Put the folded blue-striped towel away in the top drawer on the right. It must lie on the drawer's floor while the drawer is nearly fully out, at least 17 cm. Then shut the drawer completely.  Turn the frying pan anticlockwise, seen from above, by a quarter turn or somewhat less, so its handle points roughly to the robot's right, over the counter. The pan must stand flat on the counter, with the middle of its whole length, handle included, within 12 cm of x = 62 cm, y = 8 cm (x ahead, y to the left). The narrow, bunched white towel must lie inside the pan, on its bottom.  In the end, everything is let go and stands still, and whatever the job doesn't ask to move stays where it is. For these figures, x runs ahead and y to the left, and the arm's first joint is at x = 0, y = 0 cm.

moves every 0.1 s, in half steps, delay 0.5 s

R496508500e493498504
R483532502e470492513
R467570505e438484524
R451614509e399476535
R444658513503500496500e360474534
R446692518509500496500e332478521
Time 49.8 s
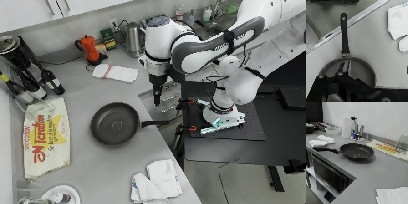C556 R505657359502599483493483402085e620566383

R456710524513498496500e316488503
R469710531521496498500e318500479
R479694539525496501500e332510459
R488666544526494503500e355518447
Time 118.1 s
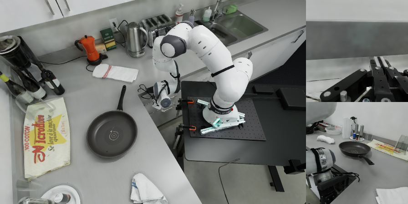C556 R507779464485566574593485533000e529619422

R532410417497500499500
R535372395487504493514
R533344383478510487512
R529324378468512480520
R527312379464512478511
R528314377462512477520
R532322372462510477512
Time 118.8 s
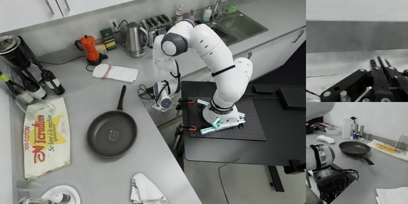C556 R507772455485569571593487533007e533609419

R530344358465500479519
R525362344468488485512
R523384332471480487516
R521400326472476489511
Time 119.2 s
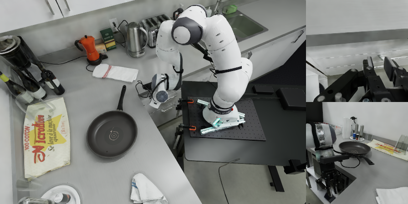C556 R504750439497582557594484529027e544589410

R518410326475476490516
R514414327475474490511
R513420328475474490516
R512426331476472492510
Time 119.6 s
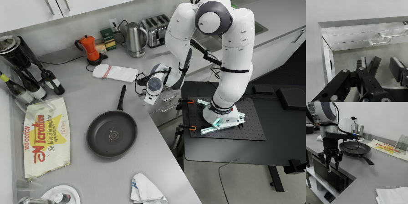C556 R501732421499590543592484535043e557575400

R513438330476472492517
R514448332476472492509
R516464331481478489509
R513476333487484488500
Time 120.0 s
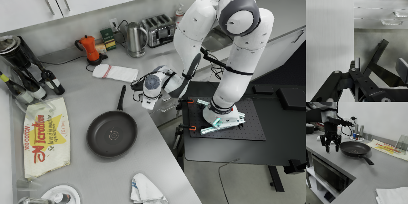C556 R496720394498596528587488548059e568568388

R509490330492488488500
R505502326492492488500
R505520321491496487500
R504534319490496485500
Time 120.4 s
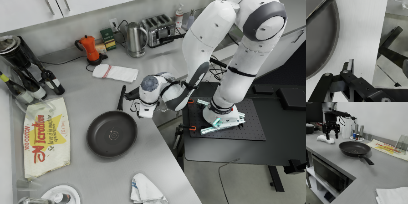C556 R491711368494599514579496561076e574565379

R502542320493496486500
R499546319495496485500
R499548319495496485500
R496546318495496485500
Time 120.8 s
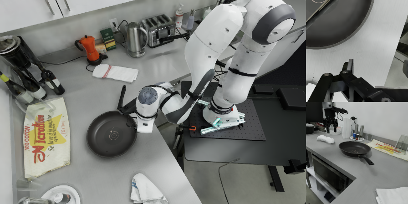C556 R488706343493599510575499566076e572566376

R496546327496496487500
R497546338498496487500
R499544364501498488500
R503540385501498488500
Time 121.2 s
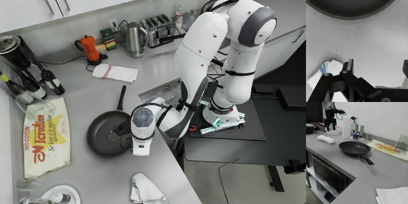C556 R485709317494600505572501569076e559572374

R508534418502498490500
R512528443504498491500
R518524469505500493500
R523518484507500492500
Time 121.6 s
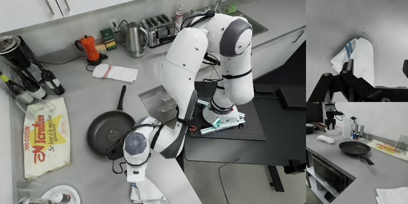C556 R481712290496600499571503571076e545581369

R528516493508500494500
R530514496508500494500
R530514498506498495500
R532514497506498495500
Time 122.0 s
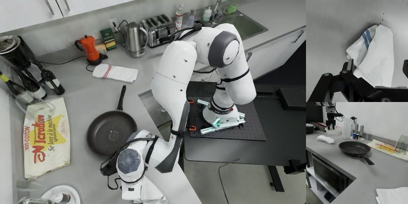C556 R479714282497600498570504571076e540586365

R528512497506500495500
R521508498
R512504501
hold
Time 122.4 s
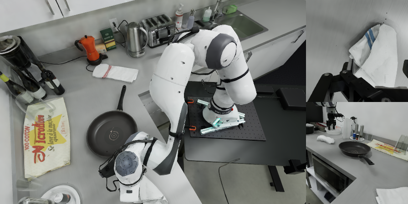C556 R479714281498600498570503571076e539588365

hold
hold
hold
hold
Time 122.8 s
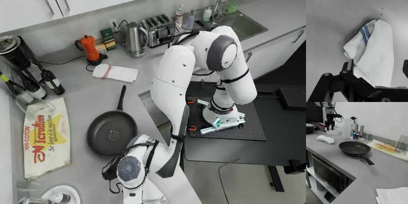C556 R482716281500600501570499571076e539588363

hold
hold
hold
hold
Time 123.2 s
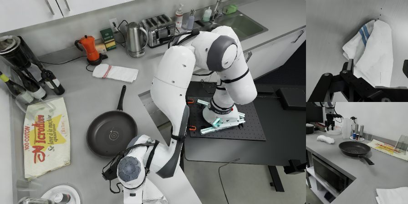C556 R482716281500600501570499571076e539588363

R499520498
R499542498
R498576496498504501500
R496608491
R494624487
R493630486497502504500
R490616485
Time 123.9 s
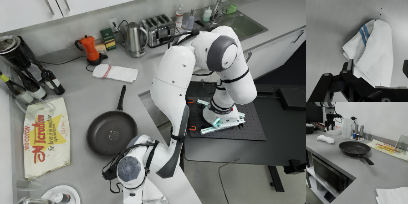C556 R482717281501600501571499571076e538589363

R488600486
R487574487
R488554486
R488532486498498505500
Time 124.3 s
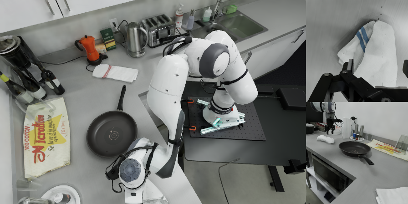C556 R483732282502600501572498569076e534595360

R489518487499498507500
R490510489499498507500
R491508491499498507500
R492508493501498506460
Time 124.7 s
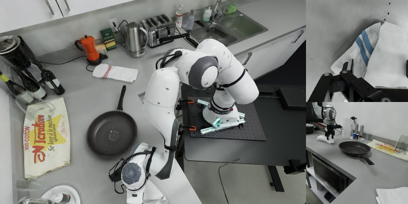C556 R483744282503600501573498568076e529603358

R492508493500498504460
R495508494500498504460
R498508496499500503460
R503510501500500500460
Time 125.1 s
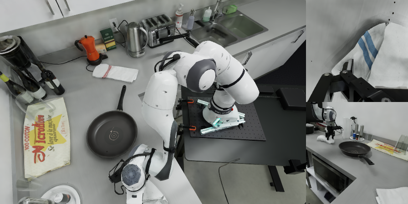C556 R483745281502600500573498568076e529605357

R505512506502500499460
R504512509502500499460
R504512509501500497460
R504512509
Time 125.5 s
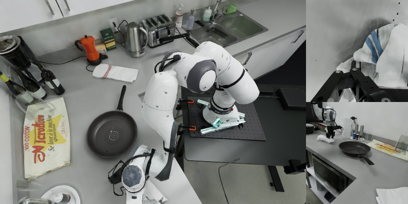C556 R481744279500600500572500569051e529605356

R504512509
R504512509
R504512509
R504512509
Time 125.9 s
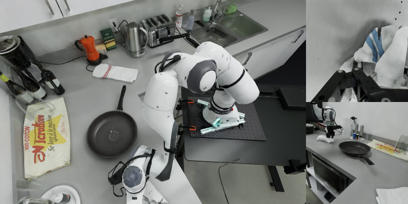C556 R481744279499600500572501569050e529605356

R504512509
R504512509
R504512509
R504512509
R504512509
R504512509
R504512509
R504502509
R504490509
R504464512
R503436514
R499400525
R499372538503500496460
R492360564503502496460
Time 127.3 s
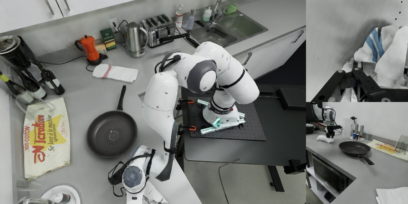C556 R481744279499600500572501569049e529604356

R490358588504504496460
R477384628504514494490
R464412657504522494490
R456444676504528494460
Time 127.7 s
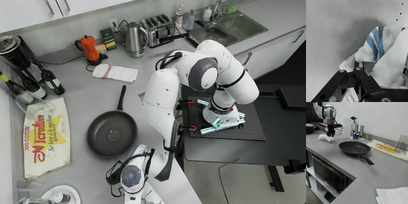C556 R478737278498600499573502568046e531600359

R453464682501530493463
R453476680501530493471
R453480674499530494478
R450480668500530496485
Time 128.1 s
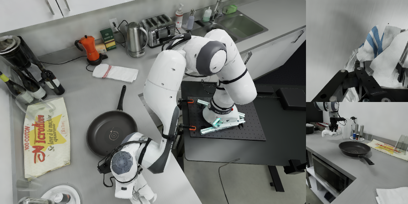C556 R470720290497600499578503563037e535592367

R450478664500530496494
R445476659498530496500
R439474656498530496500
R435476656496530496500
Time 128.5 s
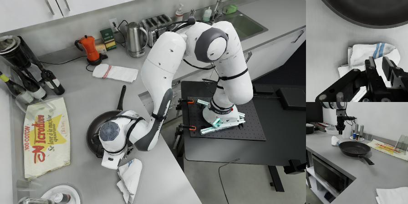C556 R458717317498600501588501548006e537588377

R434482654497532495500
R442518634495528494500
R447554614494524492500
R467598568494514492500
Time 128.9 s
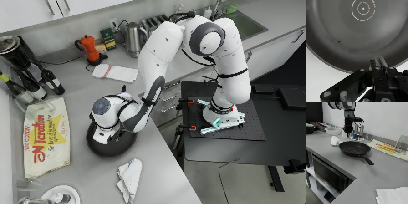C556 R447717342497600502595502532000e537587385

R479626533492508493500
R487622506493502495500
R491608496
R490576494
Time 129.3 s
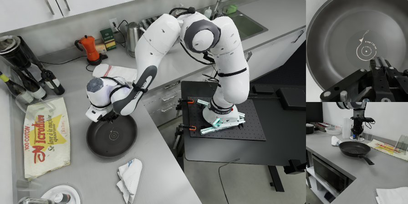C556 R436718368497600503599502515000e534592392

R490550494
R489522496
R491506500
R494496501
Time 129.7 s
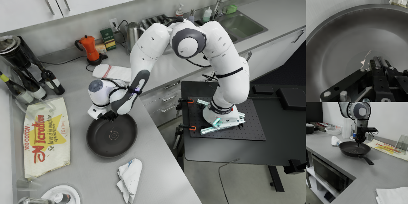C556 R435735371500600501599500512000e528600394

R496494502
R498494501
R500496500
hold
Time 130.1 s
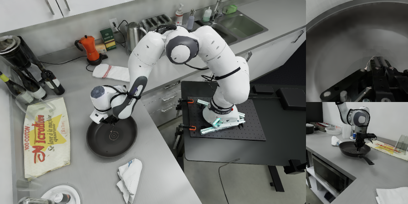C556 R434742370500600500599500513000e525605394

hold
hold
hold
hold
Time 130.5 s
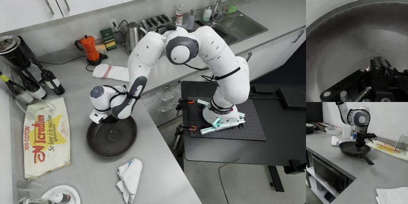C556 R433741370500600500599500513000e525605394

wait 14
R501464502500500500516
R501432502500500500516
R503390496500500500538
R508362489500500500529
R527366451497500499535
R546380417497502499526
